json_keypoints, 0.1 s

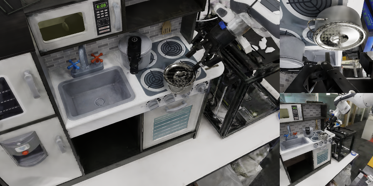R 627 40 642, 8 68 -73, -99 13 0, 56. Camera 58 501 1399, 55 -25 -80, -41 -91 0
{"arm": {"points": [616.7, -41.6, 729.7, 664.4, 35.4, 642.3, 589.1, 44.9, 642.5]}}

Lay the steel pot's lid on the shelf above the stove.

{"arm": {"points": [620.3, -10.5, 697.6, 657.4, 66.4, 609.4, 606.1, 73.7, 609.5]}}
